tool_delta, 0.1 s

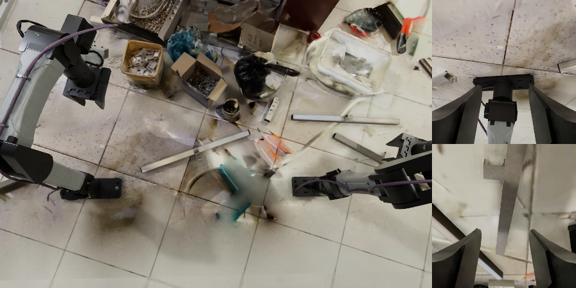R 619 838 116, 6 100 -2, -38 1 -92, 55. L -337 736 248, -6 100 -3, 98 5 -17, 53. Camera 923, 4 99 17, 100 -4 0

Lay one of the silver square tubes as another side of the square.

R497503524499494511499 L507505497494506501501
